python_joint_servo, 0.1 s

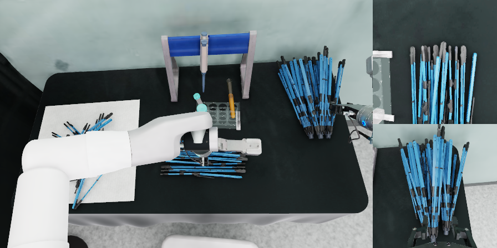R joints 40 69 -41 -98 101 46 -35, 531 -396 182, 64 -2 -77, -5 -100 -2, 40. L joints -84 18 106 -87 -44 64 -26, 420 9 66, 19 -3 -98, -98 -1 -19, 34. Camera 152 -11 876, 42 10 -90, 3 -100 -9
right.servo_j([0.696, 1.207, -0.723, -1.705, 1.757, 0.797, -0.607])
right.gripper.move(0.040)
left.servo_j([-1.467, 0.314, 1.852, -1.525, -0.766, 1.125, -0.457])
left.gripper.move(0.034)

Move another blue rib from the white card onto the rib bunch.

left.servo_j([-1.579, 0.390, 1.875, -1.625, -0.802, 1.134, -0.480])
left.gripper.move(0.038)
